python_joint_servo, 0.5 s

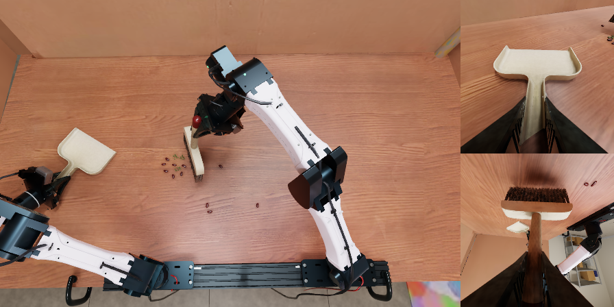R joints 35 137 143 -81 -42 111, 347 133 214, -23 66 -72, -94 -33 0, 20. L joints 67 144 98 -58 60 106, 290 569 13, 75 -45 -48, -51 -86 1, 26. Camera 20 52 897, 36 -1 -93, -1 -100 0
right.servo_j([0.615, 2.397, 2.488, -1.410, -0.735, 1.945])
right.gripper.move(0.020)
left.servo_j([1.172, 2.515, 1.713, -1.016, 1.043, 1.844])
left.gripper.move(0.026)

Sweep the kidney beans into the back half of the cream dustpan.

right.servo_j([0.720, 2.497, 2.493, -1.207, -0.974, 2.007])
right.gripper.move(0.000)
left.servo_j([1.171, 2.514, 1.713, -1.016, 1.042, 1.844])
left.gripper.move(0.000)
